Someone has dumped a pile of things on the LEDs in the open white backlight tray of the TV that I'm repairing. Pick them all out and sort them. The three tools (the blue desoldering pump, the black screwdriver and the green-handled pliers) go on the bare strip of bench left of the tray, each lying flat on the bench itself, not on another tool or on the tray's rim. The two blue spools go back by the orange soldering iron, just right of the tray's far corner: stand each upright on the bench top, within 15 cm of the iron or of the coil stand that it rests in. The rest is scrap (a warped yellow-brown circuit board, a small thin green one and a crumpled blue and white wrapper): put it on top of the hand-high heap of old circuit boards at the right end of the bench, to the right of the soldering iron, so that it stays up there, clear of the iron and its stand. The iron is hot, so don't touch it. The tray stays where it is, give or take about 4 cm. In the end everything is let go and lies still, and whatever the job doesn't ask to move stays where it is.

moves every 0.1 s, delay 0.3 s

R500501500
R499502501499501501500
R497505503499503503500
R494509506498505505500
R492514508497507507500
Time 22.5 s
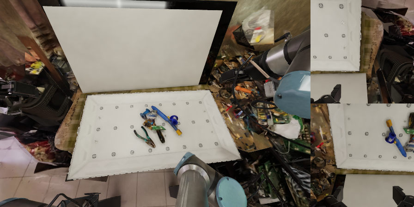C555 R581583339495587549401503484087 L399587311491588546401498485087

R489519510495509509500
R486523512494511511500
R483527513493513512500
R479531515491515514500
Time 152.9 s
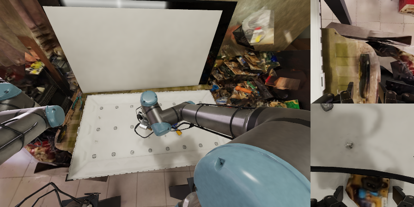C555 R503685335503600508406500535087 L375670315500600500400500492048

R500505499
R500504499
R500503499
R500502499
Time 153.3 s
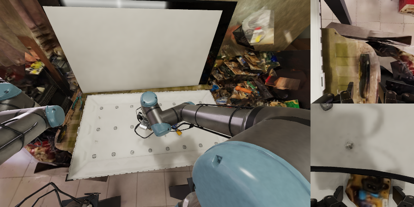C555 R503686335503600508406500535087 L375670315500600500400500492048

R501502499
hold
R500501499500500500479
R500500499500500500479
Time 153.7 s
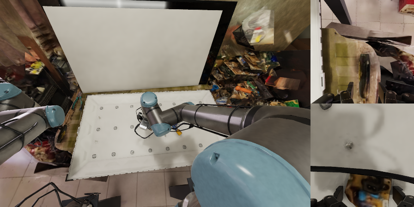C555 R503687335503600508406500535087 L375670315500600500400500492048

R500500500500500500479
hold
R500500500500500500488
R500500500500500500488
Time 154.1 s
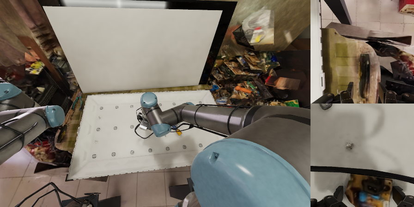C555 R504687335503600508406500535083 L375670315500600500400500492048

R500500500500500500488
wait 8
R500494500
R500489500
R500484500
R499480501
R499477501
R499475501
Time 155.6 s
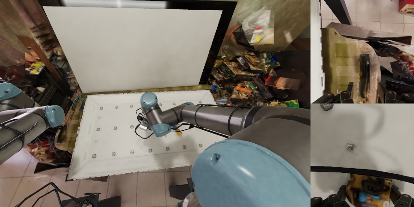C555 R504687334503600508406500535078 L375670315500600500400500492048

R499476501
R499476502
R499475502
R499475502
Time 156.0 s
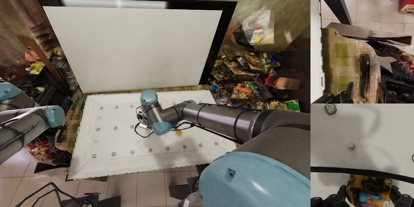C555 R504682334503600508406500535078 L375670315500600500400500492048

R500474501
R500473501
R500475501
R500475501
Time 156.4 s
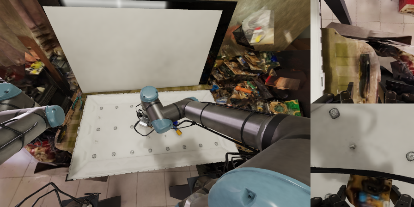C555 R504677334503600508406500535078 L375670315500600500400500492048

R500475501
R499474502
R499474502
R499473502
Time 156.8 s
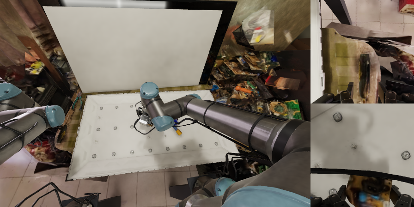C555 R504671334503600508406500535078 L375670315500600500400500492048

R500474501
R500474501
R500474501
R500474501
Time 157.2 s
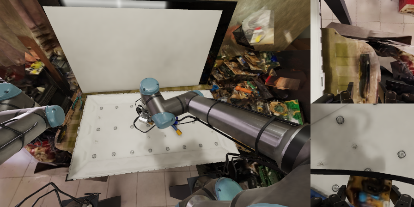C555 R504665335503600508406500535078 L375670315500600500400500492048

R500479501
R500485501500494500490
R500490501500488499490
R499494502500482499490
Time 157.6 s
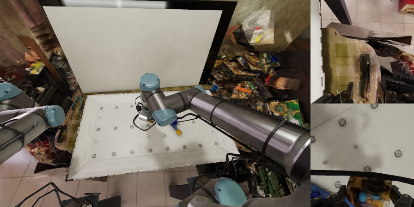C555 R504659334503600508406500535078 L375670315500600500400500492048

R499496502500479499490
R499497502500483499490
R500498501500488499490
R500498501500493500490
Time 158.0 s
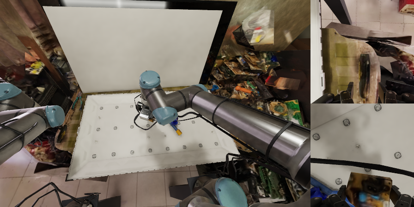C555 R504657334503600508404501528078 L375670315500600500400500492048

R500498501500496500490
R500498501
R500498501
R500498502
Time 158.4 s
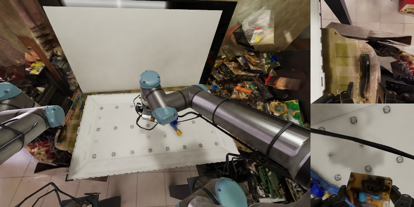C555 R504657334503600508401502516078 L375670315500600500400500492048

R500498502
hold
hold
hold
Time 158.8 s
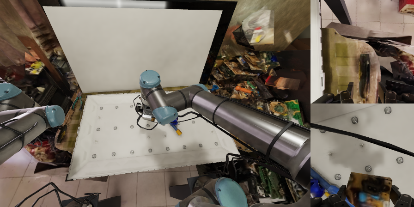C555 R504656335503600508401502515078 L375670315500600500400500492048

hold
R501500501
R504499507
R509497517499498500490
R516495529499497500490
R524493541499495501490
R533490553498494501490
R544488564498492501490
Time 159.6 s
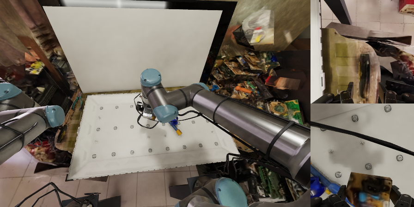C555 R505655337503600508401502514078 L375670315500600500400500492048

R555486573498491502490
R568484580498490502490
R581483585499489503490
R595482588499488503490
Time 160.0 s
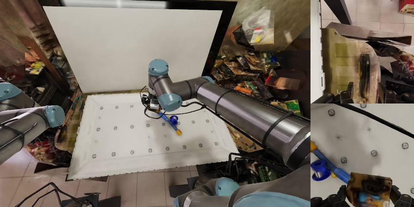C555 R512653349502600507400501510078 L375670315500600500400500492048

R576486567499491502490
R587486567500490502490
R599485566500489502490
R618483568501488503490
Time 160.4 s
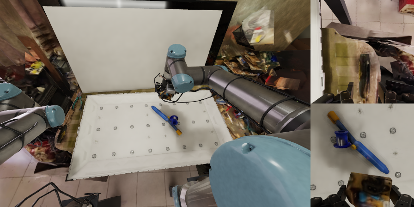C555 R529649369499600506400499501078 L375670315500600500400500492048

R598487553501490503490
R611486550501490503490
R623485546502489503490
R600489535502491502490
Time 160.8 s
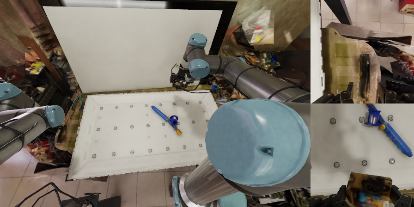C555 R552645386497600506400497492078 L375670315500600500400500492048

R616487532503490502490
R628487527503490502490
R604490519503492501490
R619489514503491501490
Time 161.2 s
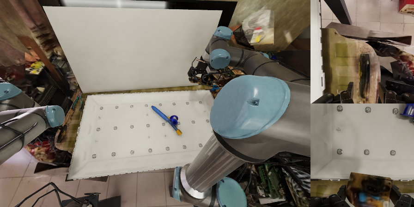C555 R578641397494600507401495484078 L375670315500600500400500492048

R629488507504490501490
R604491504503492501490
R616490498504491500490
R622490491505491500490
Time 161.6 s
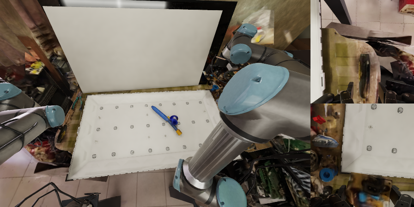C555 R606638403492599509403494477078 L375670315500600500400500492048

R632490483505490500490
R605492484504492500490
R605493479504492499490
R601493474504492499490
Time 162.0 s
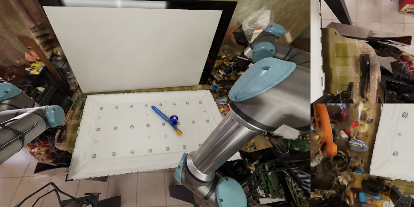C555 R634635404491599512405495469078 L375670315500600500400500492048

R601493470504493499490
R596494468504493499490
R585495469504494499490
R569496473503495499490
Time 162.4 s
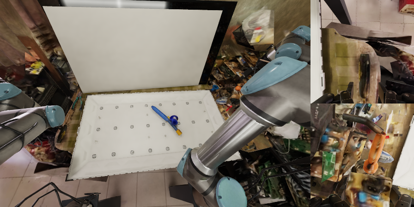C555 R661633399491598515407497463078 L375670315500600500400500492048

R550498479502496499490
R532499486501497499490
R518501492
R509501496
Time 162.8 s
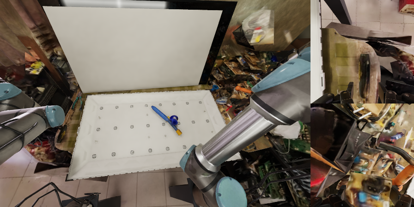C555 R682631393491598518409499458078 L375670315500600500400500492048

R504502498
R502502499
R501502500
R500502500
